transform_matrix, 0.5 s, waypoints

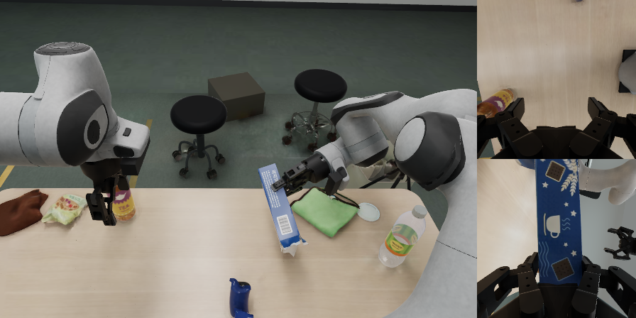R 508 -108 153, -48 85 -23, -29 9 95, 49. L 324 242 302, -2 -2 -100, -100 1 2, 85. Camera -98 5 839, 73 -1 -69, 2 -100 3
right matrix: -0.828 -0.286 -0.483 0.508 -0.525 0.092 0.846 -0.108 -0.197 0.954 -0.226 0.153; gripper: 0.049
left matrix: -0.009 -1.000 -0.018 0.324 -1.000 0.009 -0.015 0.242 0.015 0.018 -1.000 0.302; gripper: 0.085

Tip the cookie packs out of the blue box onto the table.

right matrix: -0.765 -0.165 -0.623 0.461 -0.642 0.273 0.716 -0.153 0.051 0.948 -0.315 0.096
